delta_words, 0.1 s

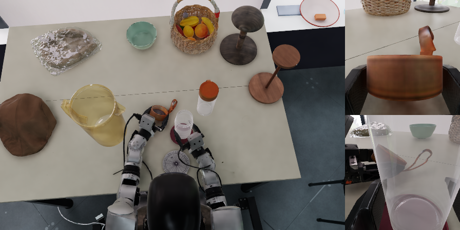R 27 1021 348, -49 1 87, 87 1 49, 63. L -64 1044 419, 48 16 86, 87 -1 -48, 68. Camera 1077, -1 93 36, 100 1 0

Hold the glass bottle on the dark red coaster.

R right 0 tipaway 0 close 41 L right 2 down 1 near 1 tipaway 0 close 40
